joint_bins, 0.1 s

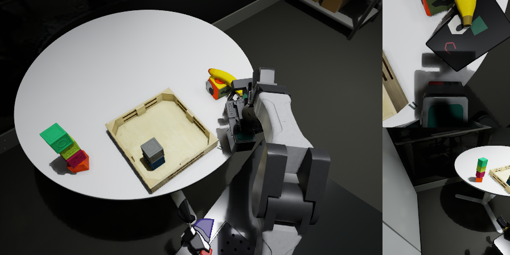R joints -56 133 109 -46 -7 -16, 283 -400 79, 29 -21 -93, -62 -78 -2, 74. Camera 160 12 767, 33 -39 -86, -75 -66 1

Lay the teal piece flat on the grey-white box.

128 128 128 128 128 127 211
